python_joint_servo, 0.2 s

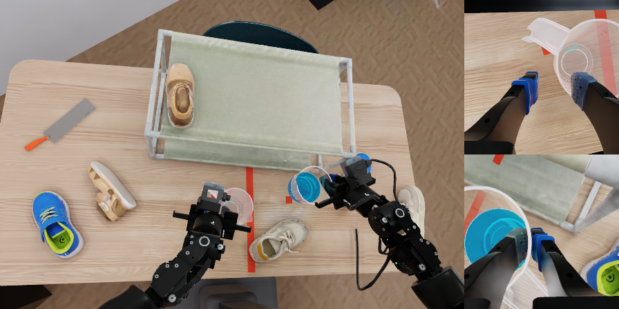R joints 6 51 -26 97 49 -2 -28, 300 -157 138, 57 31 -76, 36 -93 -10, 5. L joints -8 -46 48 109 -49 32 37, 234 112 109, 46 -18 -87, -21 -97 8, 33. Camera 155 199 864, 27 -17 -95, -2 -99 17
right.servo_j([0.104, 0.893, -0.451, 1.701, 0.855, -0.029, -0.486])
right.gripper.move(0.005)
left.servo_j([-0.143, -0.799, 0.836, 1.901, -0.858, 0.550, 0.654])
left.gripper.move(0.033)

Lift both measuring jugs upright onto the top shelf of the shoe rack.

right.gripper.move(0.000)
left.servo_j([-0.097, -0.710, 0.836, 1.849, -0.843, 0.635, 0.585])
